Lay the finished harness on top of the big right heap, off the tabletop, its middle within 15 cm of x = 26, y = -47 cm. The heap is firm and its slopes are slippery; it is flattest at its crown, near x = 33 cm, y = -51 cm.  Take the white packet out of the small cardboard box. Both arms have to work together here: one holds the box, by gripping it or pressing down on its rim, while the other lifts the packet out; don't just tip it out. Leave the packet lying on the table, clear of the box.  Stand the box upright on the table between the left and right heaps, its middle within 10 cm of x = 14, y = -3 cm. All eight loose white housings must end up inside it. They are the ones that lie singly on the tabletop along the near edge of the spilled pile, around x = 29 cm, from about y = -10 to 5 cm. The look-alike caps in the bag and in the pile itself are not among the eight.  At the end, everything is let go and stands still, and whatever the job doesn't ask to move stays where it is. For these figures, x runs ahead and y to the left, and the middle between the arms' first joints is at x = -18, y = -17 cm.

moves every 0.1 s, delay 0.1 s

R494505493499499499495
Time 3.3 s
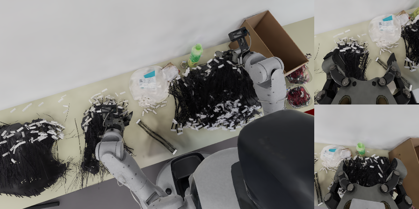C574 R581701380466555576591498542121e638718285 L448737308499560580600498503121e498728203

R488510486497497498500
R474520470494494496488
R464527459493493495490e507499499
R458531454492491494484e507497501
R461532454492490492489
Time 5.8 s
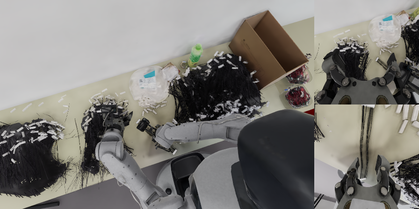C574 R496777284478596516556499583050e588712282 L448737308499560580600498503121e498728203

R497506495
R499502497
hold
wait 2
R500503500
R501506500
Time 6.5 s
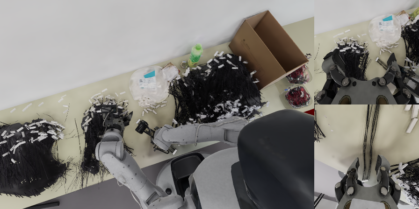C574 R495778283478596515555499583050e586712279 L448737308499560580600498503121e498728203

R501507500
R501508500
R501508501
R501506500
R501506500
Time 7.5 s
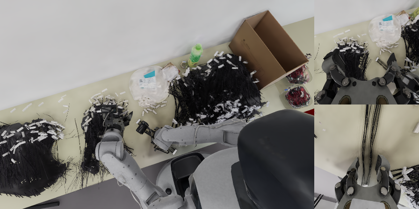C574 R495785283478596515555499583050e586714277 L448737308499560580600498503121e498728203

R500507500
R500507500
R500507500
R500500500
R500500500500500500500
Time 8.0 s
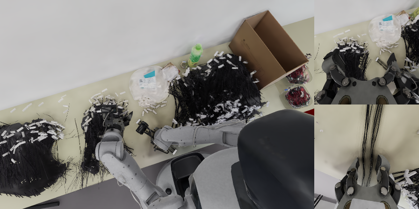C574 R494786282477596515555500584050e586714276 L448737308499560580600498503121e498728203

R501505502
R501503501
hold
R501500500500500500487
R501499500500500500487
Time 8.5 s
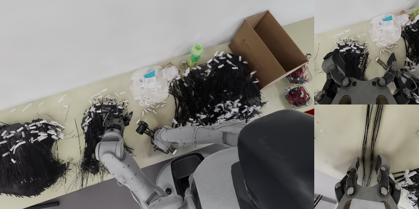C574 R494787283477596516555499584046e586714276 L448737308499560580600498503121e498728203

R501499501500500500485
R501499501500500500492
R501499501500500500464
R501499501500500500468
R501500501500501500470
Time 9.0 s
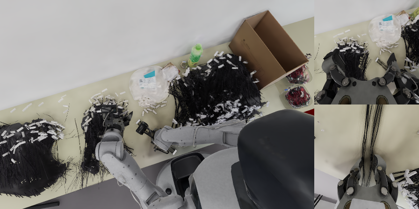C574 R495786283477596515555500584030e586714276 L448737308499560580600498503121e498728203

R501500501500501499470
R500500501500500500470
hold
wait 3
R501492501
R502485502
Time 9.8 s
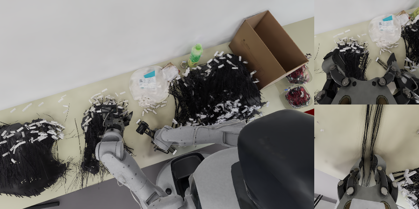C574 R495786283478596515555500583030e587714278 L448737308499560580600498503121e498728203

R508472509
R515463516501501500490
R526459528501503500490
R535459535501505500490
R540461540501505500490
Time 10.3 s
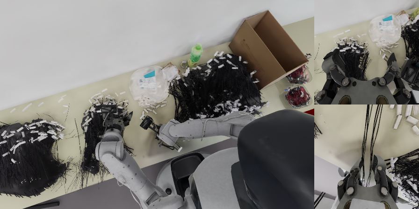C574 R505768291479597515558500581030e596710289 L448737308499560580600498503121e498728203

R541462539501505500490
R542465539501506500490e539472537
R543468541502505500490e541466536
R546471545503505499490
R548474545502506499490
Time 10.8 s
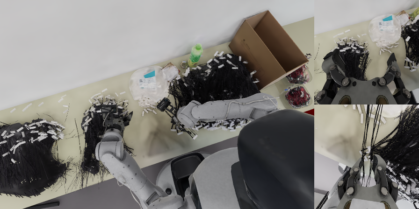C574 R527752309481597517565499576030e616699304 L448737308499560580600498503121e498728203

R550478545501507500490
R552480547501508500490
R554484547501508500490e549477504
R554486547501508500490e547476501
R555487548501509499490
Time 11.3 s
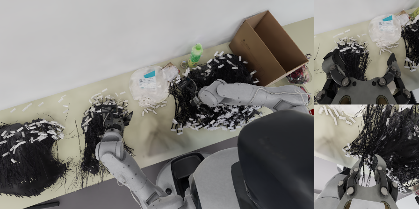C574 R552743331483597519574500568030e639689308 L448737308499560580600498503121e498728203

R553488547501509499490
R555489548501508500490
R558490549501508500490e535479491
R556495547500509500490e530479492
R553498545501508499490
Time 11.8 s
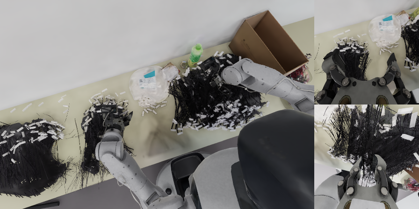C574 R579738354485597522582500558030e656682304 L448737308499560580600498503121e498728203

R551506542501506499490
R550511541500505500490
R545515535499505500490
R538517529500504499490
R521514516
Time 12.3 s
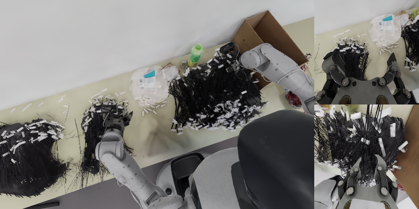C574 R602743373487596523585499552030e663679301 L448737308499560580600498503121e498728203

R510511506
R502506501e500495501
R501503500e500495502
hold
hold
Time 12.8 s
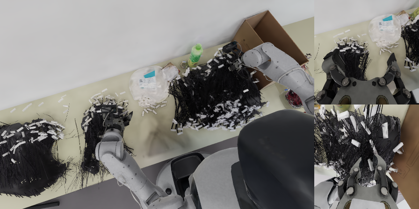C574 R604746374488596523586499551030e663679301 L448737308499560580600498503121e498728203

hold
R501503501
R500506500
R500506499
R500507499
R499508499
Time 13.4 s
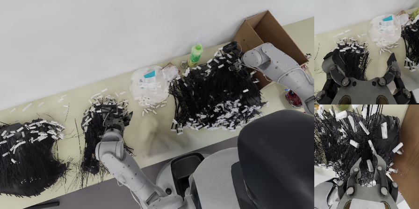C574 R604747375488596524586498551030e663679301 L448737308499560580600498503121e498728203

R499507499
R498507499
R499509499
R500500500
R500500500500500500490
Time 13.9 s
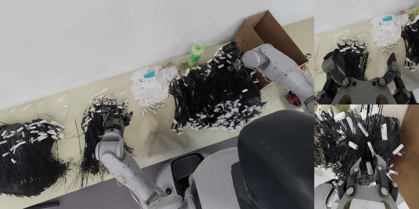C574 R604749375488596524586498551030e663679301 L448737308499560580600498503121e498728203

hold
hold
hold
hold
R500501499500500500525
R500501499500500500526
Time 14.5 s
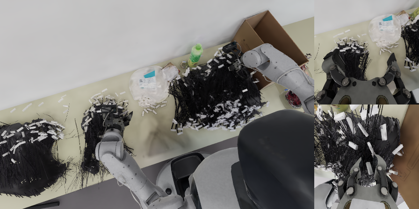C574 R604749375488596525586498551033e663679301 L448737308499560580600498503121e498728203

R500493499500500500521
R500484500500500500505
R489474499501499501500
R478469498503498502500
R456478492505495504513
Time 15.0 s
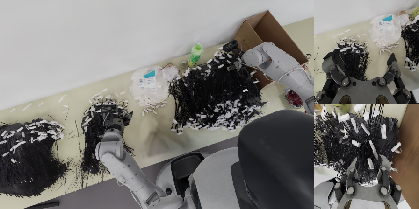C574 R601741374487596525586498551054e661678302 L448737308499560580600498503121e498728203

R439489488507493506513
R430496483507492506518
R429499482507492506512
R427502483507491506516
R427504483507491506511
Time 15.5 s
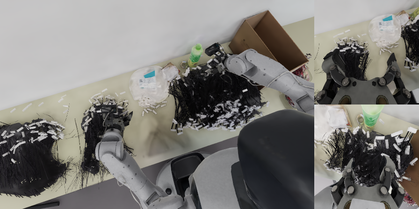C574 R569738368474590536580499560080e652682306 L448737308499560580600498503121e498728203

R431509489507492506514
R435514494506493506509
R445523504505494505518
R450529511505495505514
R455538520505496505522
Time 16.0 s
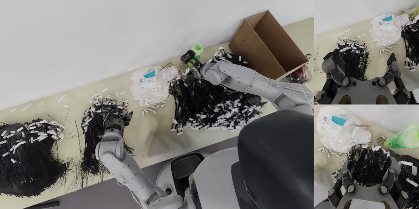C574 R538746370460581543573499569105e634689309 L448737308499560580600498503121e498728203

R455544524504496505515
R467542519502498503509
R476535512501499501500
R486524507
R491516504
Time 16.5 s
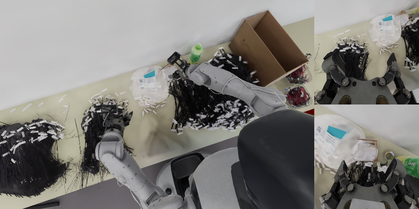C574 R524764379454577545570499572119e616696307 L448737308499560580600498503121e498728203

R495508502
R498502499e497505497
R499500499e500504497
R498500498
R498499499
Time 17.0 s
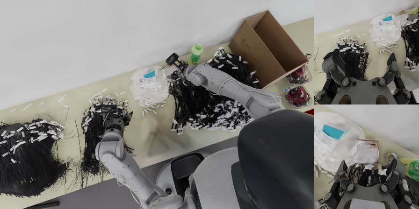C574 R523767380455577546570499572119e612697305 L448737308499560580600498503121e498728203

R498499500
hold
hold
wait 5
R499506501
R498511502500501500500
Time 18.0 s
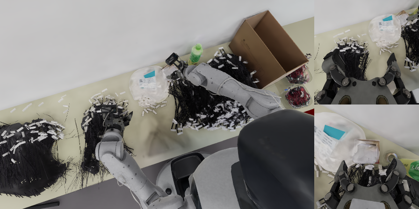C574 R523767380454577545570499572119e610697305 L448737308499560580600498503121e498728203

R496520503500502500500
R495527503500502500500
R496528501
R496525500
R497518500
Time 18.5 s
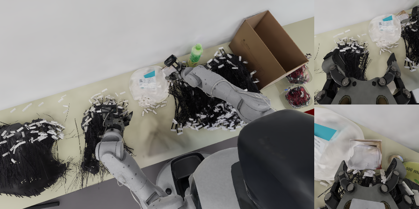C574 R521778382455576547571499570119e601698302 L448737308499560580600498503121e498728203

R498513499
R499507499500501500460
R500502500500501500460
R501501500500500500460
R501501500500500500460
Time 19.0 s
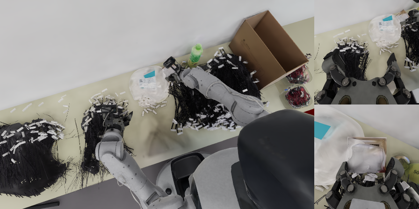C574 R520781382455576547572499570111e595698299 L448737308499560580600498503121e498728203

R501501500500500500460
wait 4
R501494499
R500488498
R497474493
R496464488
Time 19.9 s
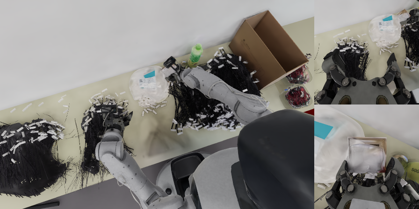C574 R521776380457577547572498569111e602699301 L448737308499560580600498503121e498728201

R492461476500497501490 L504502494501502500500e496498486
R490462468501496501490 L507503489503504500500e498498478
R487469458501494501490 L514509476505507500500
R487477453501494501490 L520511467507509499500
R486487445500493500490 L521515460506510498500
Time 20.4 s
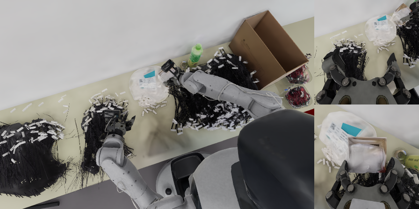C574 R516761363453576544568499573111e615700304 L454739301508553585600498492121e500726190

R485492438500492500490 L522514460507510498500e506483447
R483498433500492501490e505516490 L522515459507510498500e506480447
R482502431500491501490e501518487 L525520456506512499500
R481506428499491501490 L522521461506510499500
R479505426499491501490 L521522463505509499500e483465452
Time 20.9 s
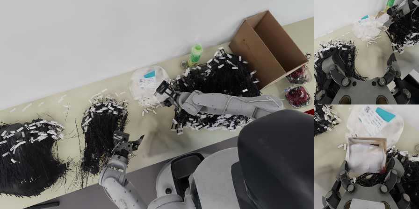C574 R508761331448576538558498582111e618705300 L466744282526538589596499472121e503718168

R481509429499491500490 L523524467504509499500e483469463
R482512433500492500490 L522526470503508498500
R484518442500494500490e486521478 L520526477502506498500
R484522446499494501490e487523475 L517525482502505498500e486486488
R488526455498496501490 L518526484503505498500e477484489
